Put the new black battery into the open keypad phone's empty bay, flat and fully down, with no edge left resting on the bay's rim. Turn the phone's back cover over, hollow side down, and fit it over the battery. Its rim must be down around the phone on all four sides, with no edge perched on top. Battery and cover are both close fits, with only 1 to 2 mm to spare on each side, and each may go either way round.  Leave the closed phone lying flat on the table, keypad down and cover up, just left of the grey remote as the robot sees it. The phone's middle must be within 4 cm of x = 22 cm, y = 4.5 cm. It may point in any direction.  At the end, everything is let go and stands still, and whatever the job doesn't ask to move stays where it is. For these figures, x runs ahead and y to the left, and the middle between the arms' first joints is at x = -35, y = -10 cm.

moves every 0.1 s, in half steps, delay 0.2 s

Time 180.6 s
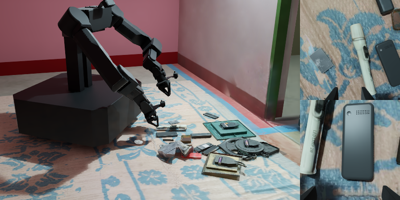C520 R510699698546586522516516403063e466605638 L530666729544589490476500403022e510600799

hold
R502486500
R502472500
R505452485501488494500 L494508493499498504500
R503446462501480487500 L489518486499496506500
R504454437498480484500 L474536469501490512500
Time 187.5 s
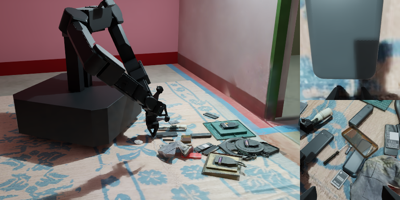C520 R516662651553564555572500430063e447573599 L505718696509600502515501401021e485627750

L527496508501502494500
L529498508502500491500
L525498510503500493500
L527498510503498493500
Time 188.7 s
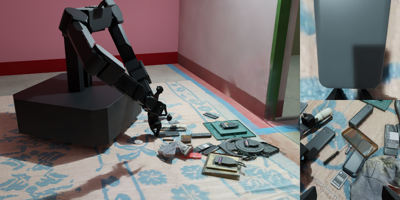C520 R516662651553564555572500430063e447573599 L510719698514599503517501401021e485627751

L534490496502498491500e518486490
L536488496502498491500
L534488498500500492500
L533490498502500491500
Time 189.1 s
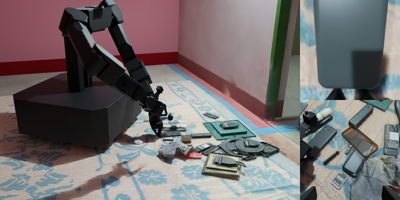C520 R516662651553564555572500430063e447573599 L513719698517599504519500402021e486626750

L531492501502498491500
L533492500502498491500
L535490500500500492500
L537488501502500489500
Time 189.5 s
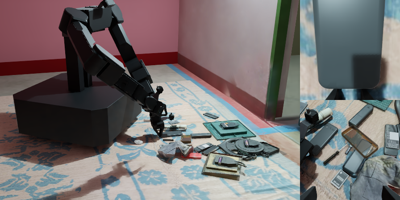C520 R516662651553564555572500430063e447573599 L515719698520598505520501402021e487625749

L535488502502500491500
L535488500502500491500
L537488499502500491500
L533488498500500492500
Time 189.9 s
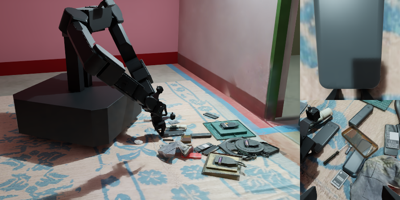C520 R516662651553564555572500430063e447573599 L518719699523597505520501402021e487625748

L533488500500502492500
L535490502502502491500
L536490504502500491500
L536490504502500491500
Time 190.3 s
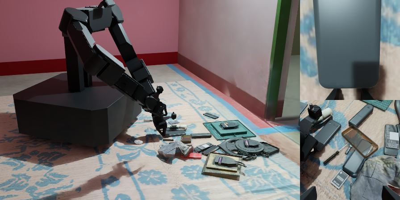C520 R516662651553564555572500430063e447573599 L520719699525597505520500402021e487624747

L526488498501500494500
L522488499501500494500
L522488497
L519488495e515488494
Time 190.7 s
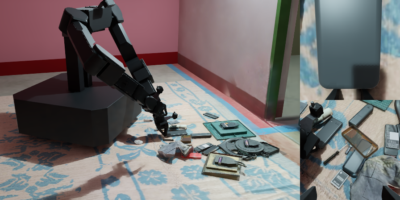C520 R516662651553564555572500430063e447573599 L522719700528596506520500402021e488624747

L518488498e515488494
L525488500503504495500
L517492502
L509496504
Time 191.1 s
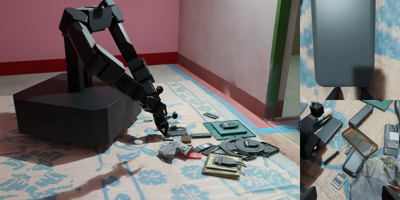C520 R516662651553564555572500430063e447573599 L524718699529595506520500402021e489623746

L503500503
hold
L503500503
L503500503
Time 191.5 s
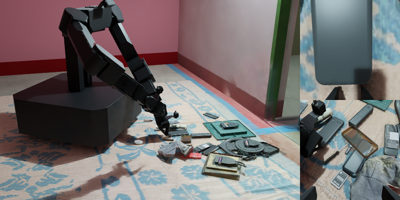C520 R516662651553564555572500430063e447573599 L525717699530595506520500402021e490622746

L503500503
L501502504
L501502504
L501502504
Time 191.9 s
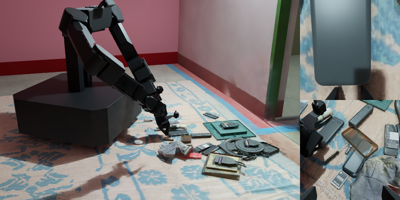C520 R516662651553564555572500430063e447573599 L525717699530595506520500402021e490622746

hold
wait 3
L506500501500500498500
L513498503501502496500
L515498503
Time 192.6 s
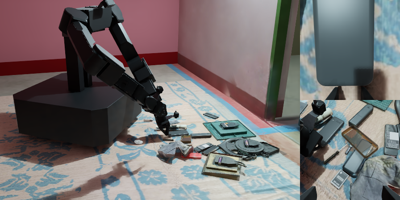C520 R516662651553564555572500430063e447573599 L525717699530595506520500402021e490622746

L516498506
L514500509
L514500507501502498500
L510500506
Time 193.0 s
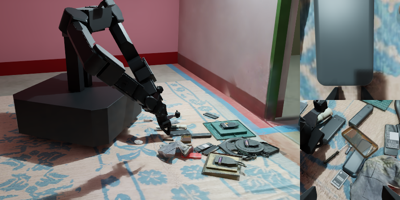C520 R516662651553564555572500430063e447573599 L528717700531595506519500402021e491621745

L512500505
L513500503501504496500
L514498505
L511498502
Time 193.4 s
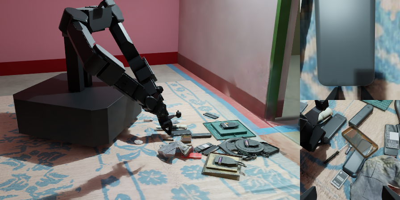C520 R516662651553564555572500430063e447573599 L530717701532594506519500402021e492621745

L514498499500504498500
L518496500
L518496500501504496500
L513498501
